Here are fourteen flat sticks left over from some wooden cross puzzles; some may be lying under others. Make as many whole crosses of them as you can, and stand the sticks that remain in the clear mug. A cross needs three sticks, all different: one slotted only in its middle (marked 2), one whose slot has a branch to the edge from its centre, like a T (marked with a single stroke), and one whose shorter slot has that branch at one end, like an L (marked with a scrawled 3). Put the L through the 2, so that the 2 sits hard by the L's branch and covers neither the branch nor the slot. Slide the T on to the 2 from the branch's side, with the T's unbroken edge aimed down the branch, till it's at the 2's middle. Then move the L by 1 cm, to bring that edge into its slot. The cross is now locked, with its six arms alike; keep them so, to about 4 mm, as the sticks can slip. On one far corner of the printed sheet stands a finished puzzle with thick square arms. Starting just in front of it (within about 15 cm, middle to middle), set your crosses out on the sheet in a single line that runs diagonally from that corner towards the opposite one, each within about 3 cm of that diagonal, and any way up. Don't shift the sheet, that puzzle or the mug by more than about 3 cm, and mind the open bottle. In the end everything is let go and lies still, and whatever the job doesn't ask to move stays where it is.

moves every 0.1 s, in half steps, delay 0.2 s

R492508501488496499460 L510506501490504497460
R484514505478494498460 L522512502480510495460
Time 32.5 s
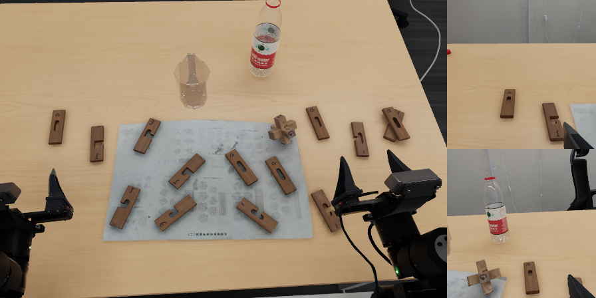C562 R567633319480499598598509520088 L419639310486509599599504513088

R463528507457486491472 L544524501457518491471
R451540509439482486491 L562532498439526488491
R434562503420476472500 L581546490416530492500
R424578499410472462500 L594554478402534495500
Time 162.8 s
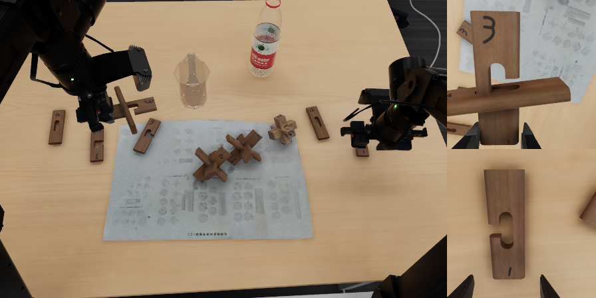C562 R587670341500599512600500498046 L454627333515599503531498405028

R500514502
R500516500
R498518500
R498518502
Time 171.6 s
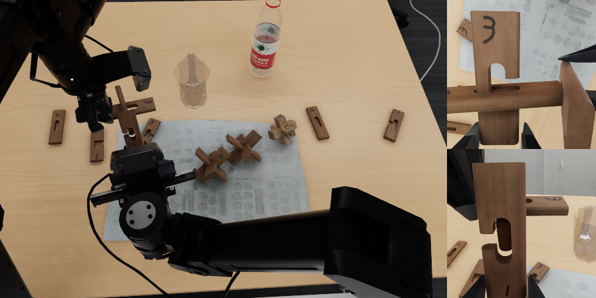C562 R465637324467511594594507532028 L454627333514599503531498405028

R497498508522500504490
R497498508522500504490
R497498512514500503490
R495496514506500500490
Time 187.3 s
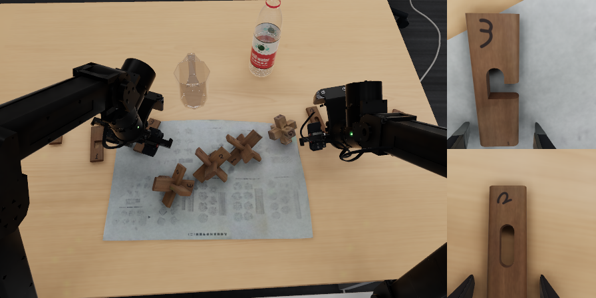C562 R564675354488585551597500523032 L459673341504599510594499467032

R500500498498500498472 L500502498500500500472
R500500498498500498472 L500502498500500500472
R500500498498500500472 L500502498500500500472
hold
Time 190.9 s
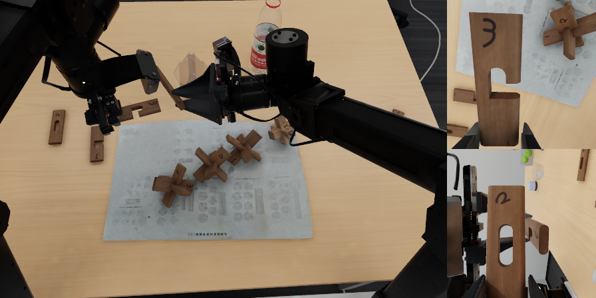C562 R484619336401515498514599505028 L456629333512599502533498406028

hold
hold
hold
hold
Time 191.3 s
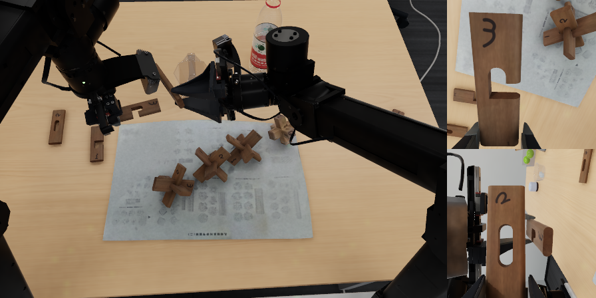C562 R483618337401514498514599506028 L456629333512599502533498406028

R496516498
R494534498498496502490
R492544495498494502490
R492540495496494502490
R494528496
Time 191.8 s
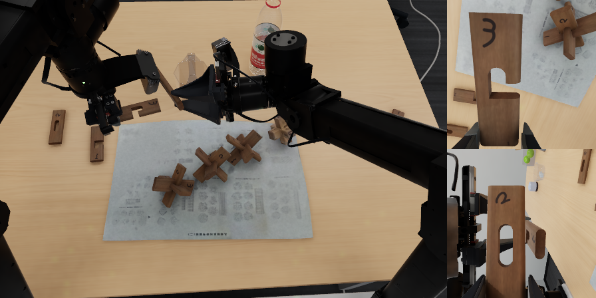C562 R483623337401513497513599506028 L456629333512599502533498406028

R492518493
R490514493
R487510491
R486510493
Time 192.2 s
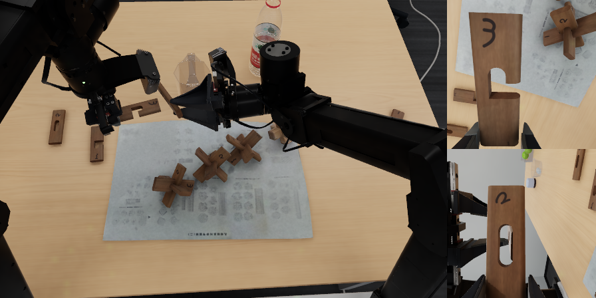C562 R482626336401512495512599507028 L456629333512599502533498406028

R490506495
R494508496
R498510494
R499512490
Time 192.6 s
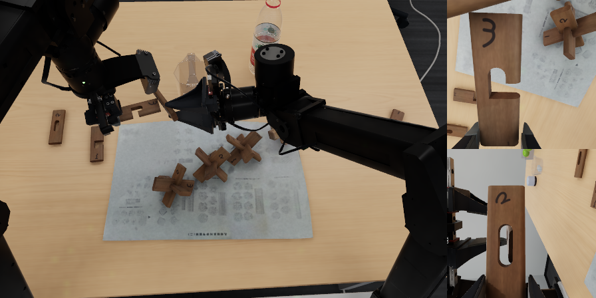C562 R480627335401512494512599507028 L456629333512599502533498406028

R499510488
R499504492
R498502496
R498502496
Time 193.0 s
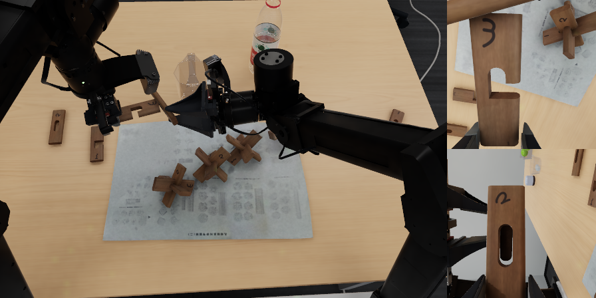C562 R480629334401512495512599507028 L456629333512599502533498406028

R498500496
R500500496
R500502496
R500502496
R500502496
hold
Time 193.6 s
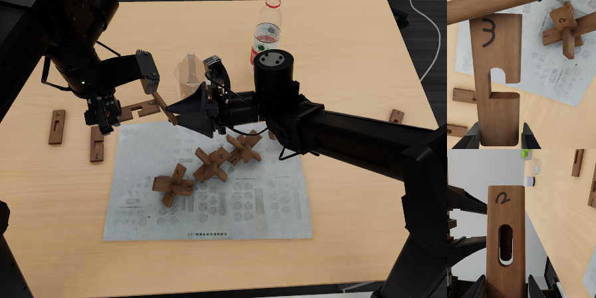C562 R480629334401512495512599506028 L456629333512599502533498406028

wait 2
R502500498
R504500500
R508502501
R510500503
R506496506502500498490
R501492512
R495494510
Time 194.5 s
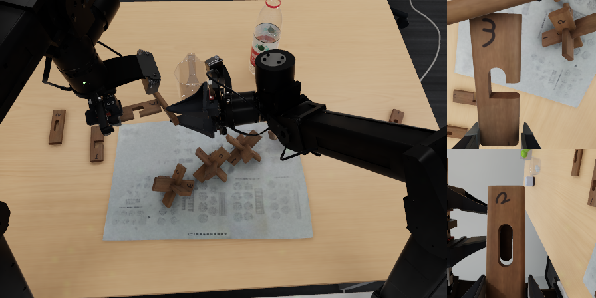C562 R481628334401513495512599506028 L456629333513599502532498405028

R492496505
R492498503
R494500502
R496500500
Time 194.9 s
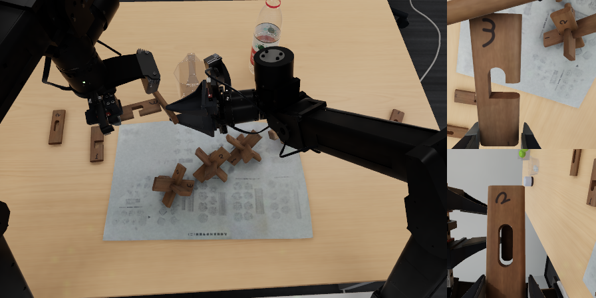C562 R480628334401514495514599505028 L456629334512599502533498406028

R496502496
R496504494
R498502496
L504500502
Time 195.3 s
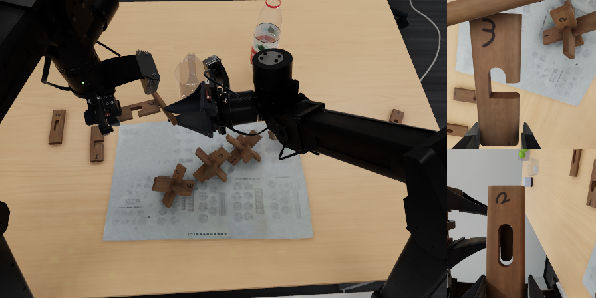C562 R480629334401514496513599506028 L456629333511599502533498406028

L504500502
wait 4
R498500500498502506490
R498500502495504512490
R496500500493510514490
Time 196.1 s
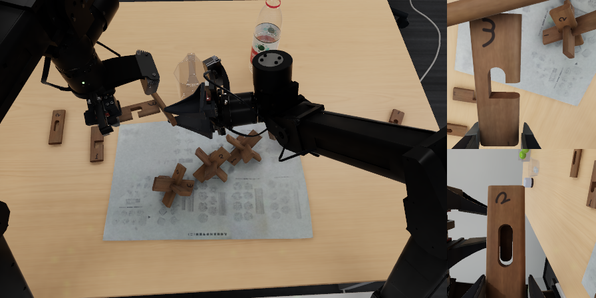C562 R480629334401513497513599506028 L456629333511599502533498406028

R492500497493516514490
R490500497493520514490
R490498497493520514490
R492498497493520514490
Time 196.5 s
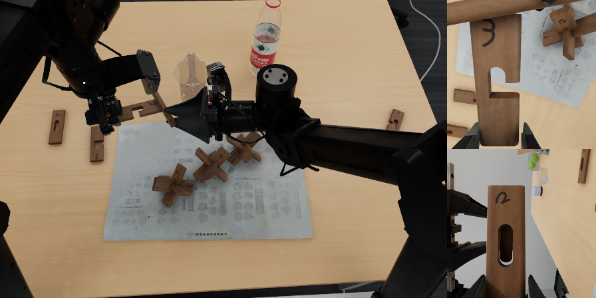C562 R479629334400505504505600503028 L456629333512599502533498406028

R492496497493520514490
R488496499493512512490
R486496499495504510490
R486498499497500508490
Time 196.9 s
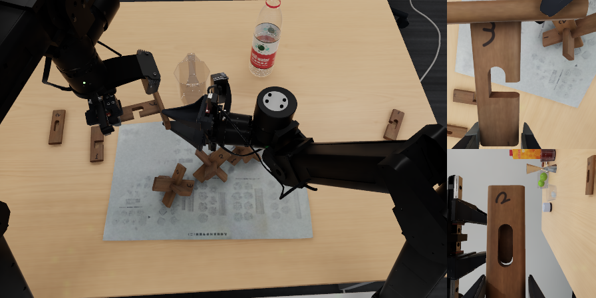C562 R477629333402498517498600498028 L456629333512599502533498406028

R484498499
R482498499
R482496499
R484496499
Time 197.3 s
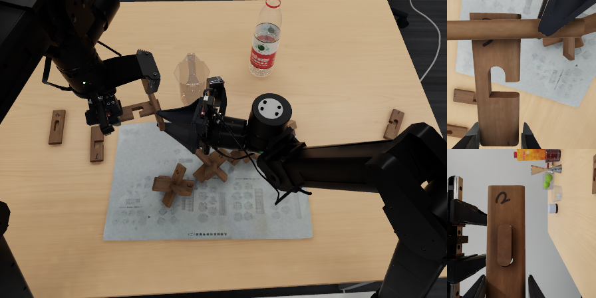C562 R475629332402496517495600497028 L456629333512599502533498406028

R484498499
R484498499
R482498499
R486498499
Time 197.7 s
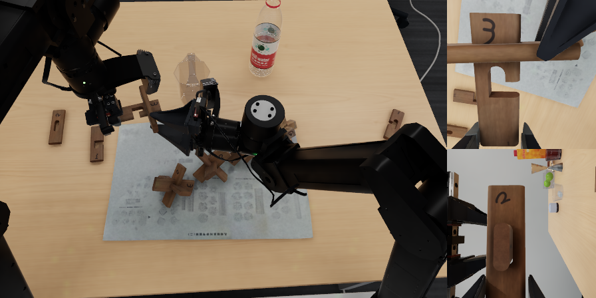C562 R472629331402495517495600496028 L456629333512599502533498406028

R490498499
R494496498
R496496500
hold
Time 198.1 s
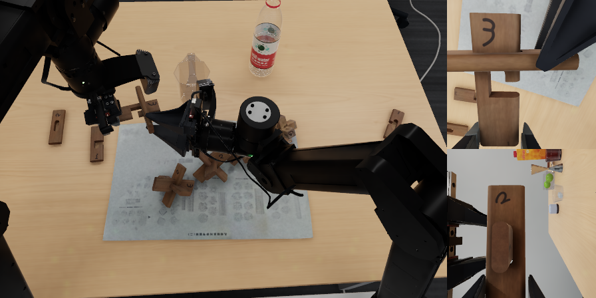C562 R470629331402496518495600496028 L456629333511599502533498406028

hold
hold
hold
hold
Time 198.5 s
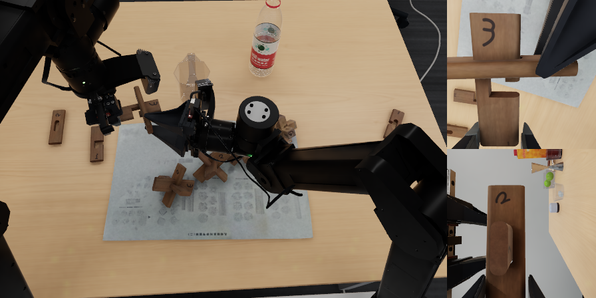C562 R470629331402495517495600496028 L456629334512599502533498406028

hold
R496502498497496508490
R492504495495492512490
R494504494493492510490
R493502491496494504490
R489502491
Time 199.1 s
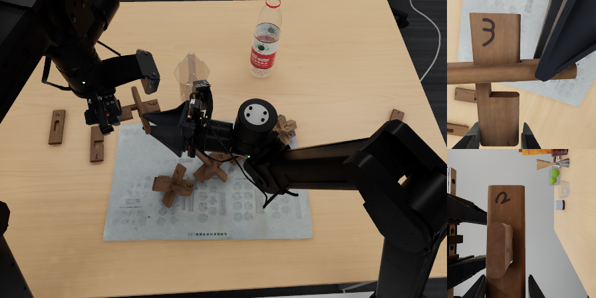C562 R469629331402491515490599495028 L456629334511599502533499406028

R485502491
R483500489
R486502493
R486502493498502498490
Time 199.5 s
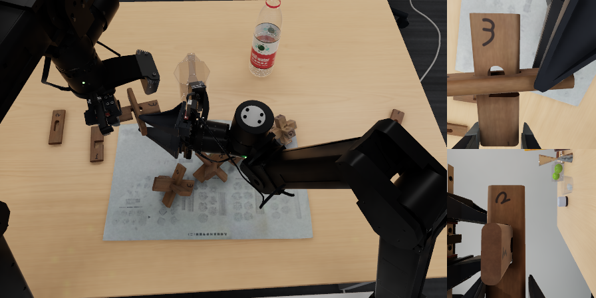C562 R467629330401490513489599494028 L456629333511599502533498406028

R484500493
R486500493
R494502496
R498502498
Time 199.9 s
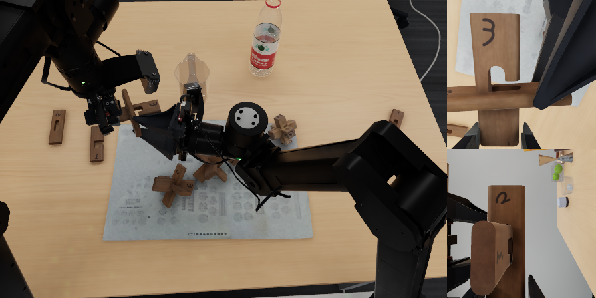C562 R465629329402490514489599494028 L456629333512599502533498406028

hold
R498502498
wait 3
R500502498500502498518
R500502498500502498518
R510502499500500500516
R526500506 L494500498
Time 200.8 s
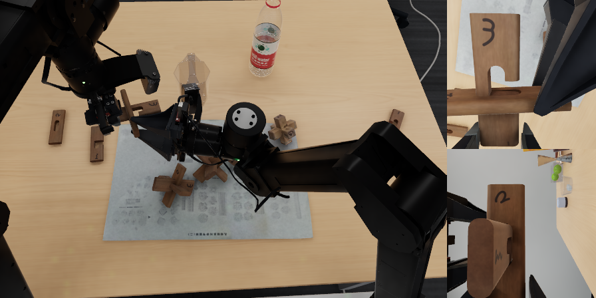C562 R464629328401491514490599494036 L456629334512599502533498406028

R549496513502508500500 L492502497
R565492519504512498500 L494500498
R585494540507522490500 L494502498
R598500557509530485500 L494502500
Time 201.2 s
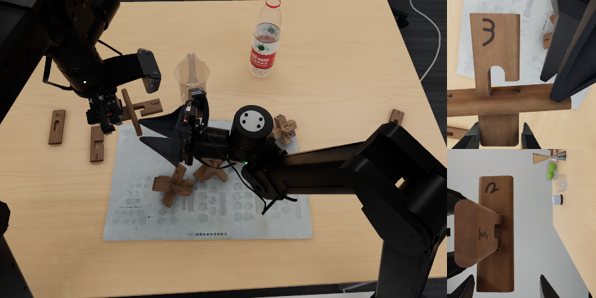C562 R469630328401493515492599493045 L457629334513599503533498406028

R609510574510540475500
R612518586508548466500
R614530592507548458500
R616542592503546454500
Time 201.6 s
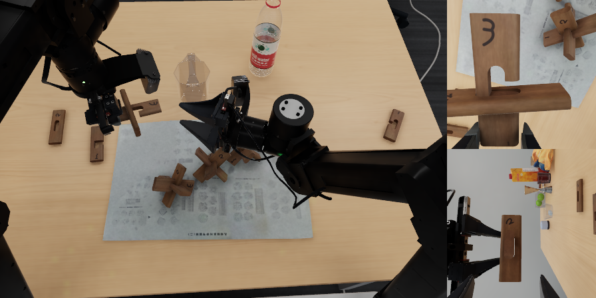C562 R487630338405503533502600499045 L456629334512599502533498406028

R616554590499542452500
R616554588497538452500
R623554579493534449500
R630554567492532449500
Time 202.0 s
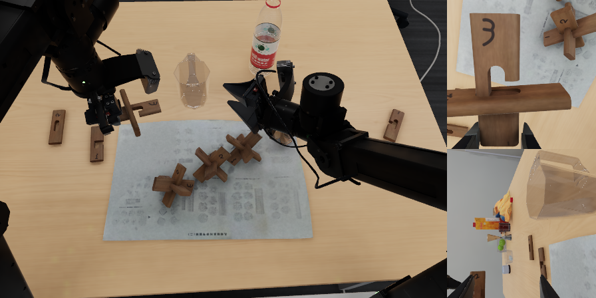C562 R508637354421526556529596496045 L456629334512599502533498406028

R637556550488528447500
R642554538484526447500
R647550518480522446500
R650548504476518446500
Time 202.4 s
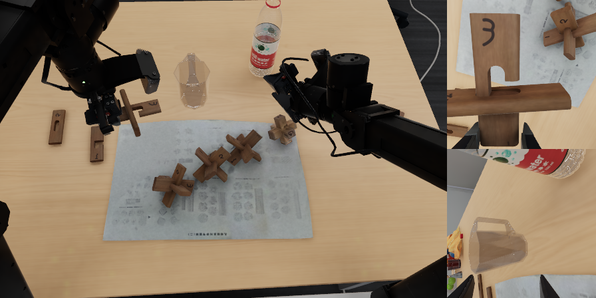C562 R535647366448554566558579481045 L456629334512599502533498406028

R649542484472514448500
R648536472469512450500
R647534462463508451500
R645532460459504453500
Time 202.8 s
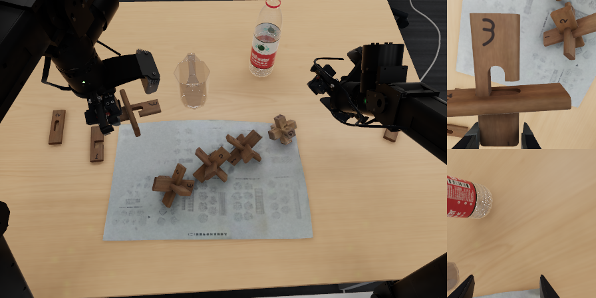C562 R558652366471574561574558466045 L456629334512599502533498406028

R645536458451500458500
R645538456446498462500
R629536457448496470500
R613532458450494476500
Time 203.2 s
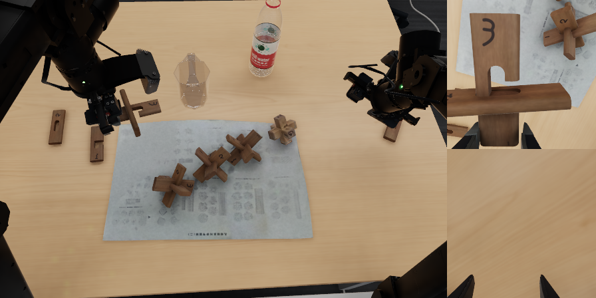C562 R584657360494591541585526454045 L456629334512599502533498406028

R581524464461494485500
R558518468471496490500
R532508478484498493500
R517504487492500495500
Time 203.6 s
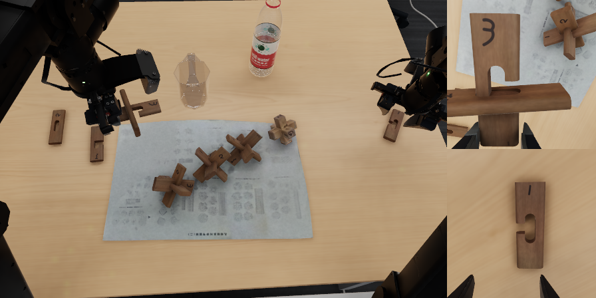C562 R603662355504599516588504453045 L456629334512599502533498406028

R509502493
R509502493
R510502495
R510502495
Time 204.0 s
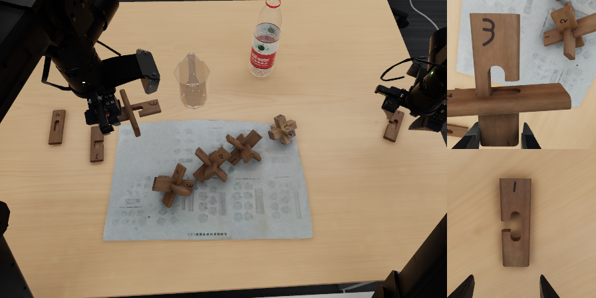C562 R604662354505599513589501454045 L456629334512599502533498406028

R506504494
R504502496
R502502498
hold
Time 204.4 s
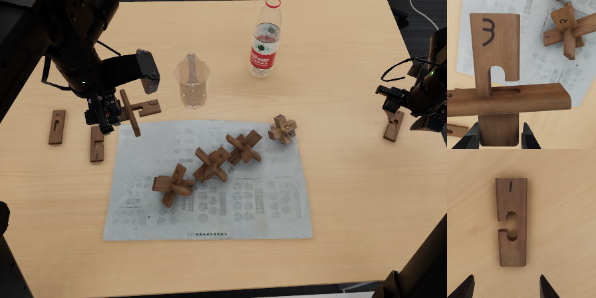C562 R605662353506599512589500454045 L456629334512599502533498406028

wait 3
R500520496
R498536494
R498532498
R500526502
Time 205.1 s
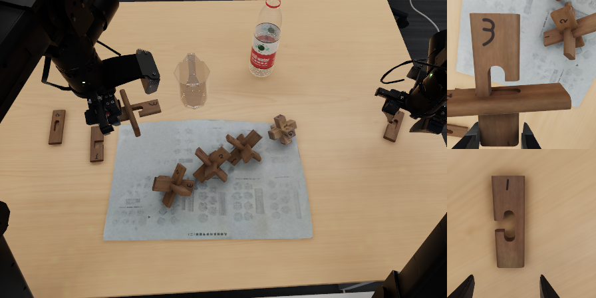C562 R605665352506599510589499454045 L456629334512599502533498406028

R500524502
R500526500502498500500
R500520502
R500514502
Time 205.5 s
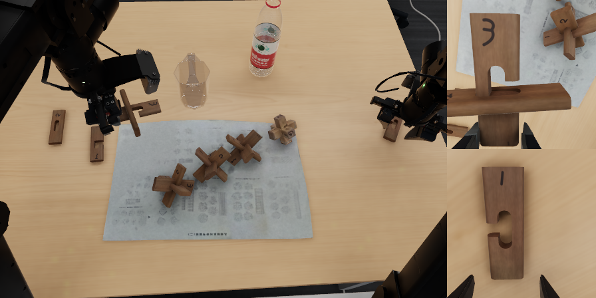C562 R605670352506599510589499454045 L456629334512599502533498406028

R498512504
R498514502
R498518502
R498518502
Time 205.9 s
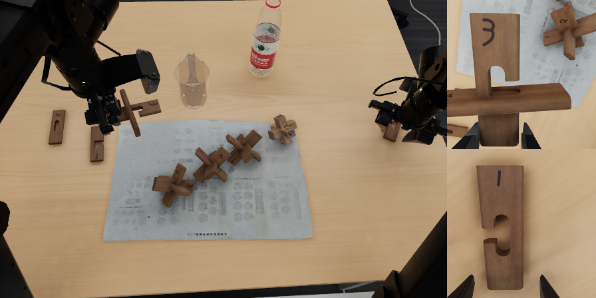C562 R605673351507599511589499454045 L456629334512599502533498406028

R500512504
R500504504
R500502504
R498502504
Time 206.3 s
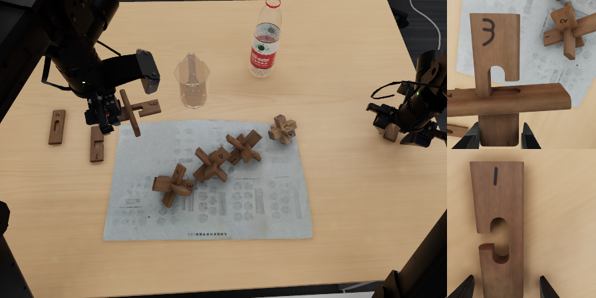C562 R605675351507599511589499454045 L456629334512599502533498406028

R498502504
R500502504
hold
hold
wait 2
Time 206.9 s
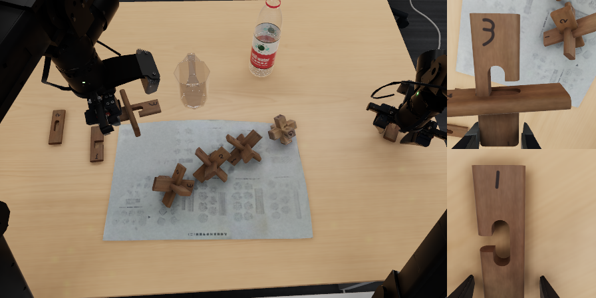C562 R605675352507599511589499454045 L456629334512599502533498406028

R498502500500500500460
R498502500500500500460
R500502496498500500468
R500502496498500500472
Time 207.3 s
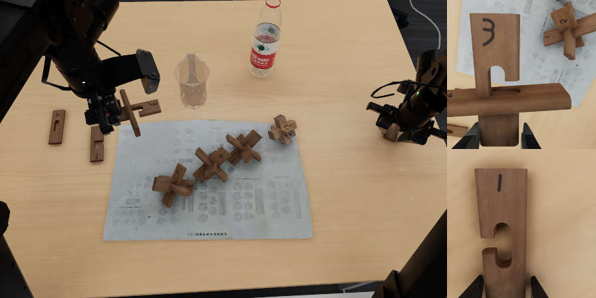C562 R605675352506599512589500454030 L456629334512599502533498406028

R500500496498500500472
R500500496498500500472
R500502496
R500502496
R500500496
R500500496
R500500496
R500502496
hold
R500490498
R500482498
R492464505502496496490
R483450519508492495490
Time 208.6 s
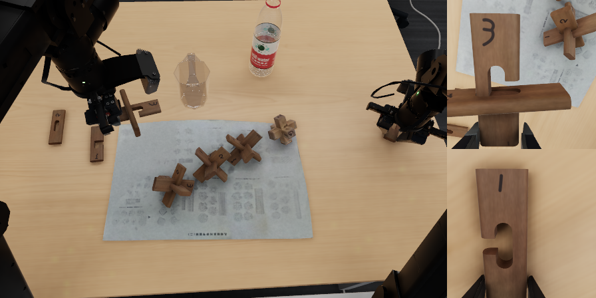C562 R605675351506599510589499454028 L456629334512599502533498406028

R457440539519482487490
R434440552525476482490
R402452559536466476490
R383462562542462473490
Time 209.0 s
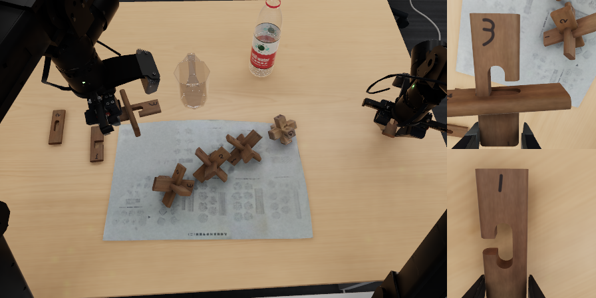C562 R600669353511599513592495461028 L456629334512599502533498406028

R372460559550462475490
R368452555554464478490
R365444539555468484490
R362438528555470488490
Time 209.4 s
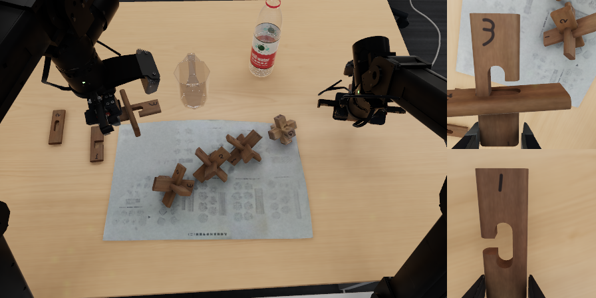C562 R574664361519589540598485486028 L456629334512599502533498406028

R363434512555472494490
R363432503554474498490
R364432495552476504490
R362432488552476508490
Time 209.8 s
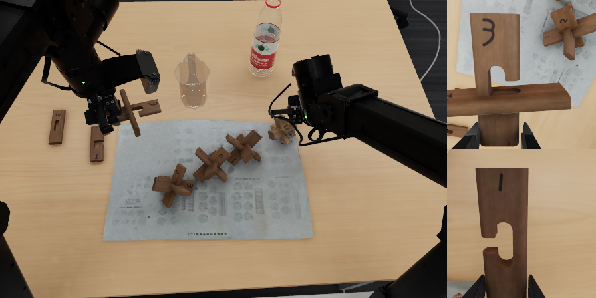C562 R548657361514573567598479502028 L456629334512599502533498406028

R363436480549478511490
R361436474547480515490
R364436462543482519490
R369442453539484521490
